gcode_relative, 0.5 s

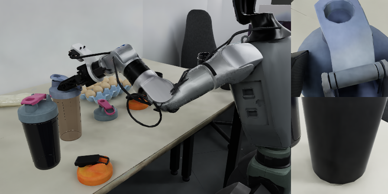R 192 -371 58, 91 -42 -5, -42 -91 0, 82. L 405 355 177, 78 44 -43, 47 -88 -5, 69. Camera -230 706 411, 63 -68 -37, -73 -68 0

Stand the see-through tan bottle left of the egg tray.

T2 G91 G1 X-24.2 Y-14.2 Z21.0 A0.0 B0.2 C0.0 S69.4
